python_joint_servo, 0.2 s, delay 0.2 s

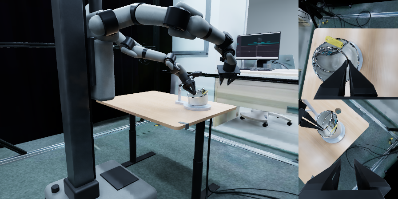R joints -20 78 -16 -97 34 29 -52, 486 -411 180, 38 37 -85, 70 -71 0, 35. L joints -47 -11 -67 -58 14 37 -23, 501 -214 98, 27 -49 -83, -96 -14 -23, 5. Camera -503 -929 316, 65 73 -21, 75 -67 0
right.servo_j([-0.342, 1.367, -0.278, -1.700, 0.601, 0.500, -0.915])
right.gripper.move(0.035)
left.servo_j([-0.823, -0.192, -1.169, -1.005, 0.237, 0.649, -0.410])
left.gripper.move(0.005)

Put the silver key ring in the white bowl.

right.gripper.move(0.036)
left.servo_j([-0.805, -0.222, -1.161, -0.951, 0.215, 0.626, -0.440])
left.gripper.move(0.000)
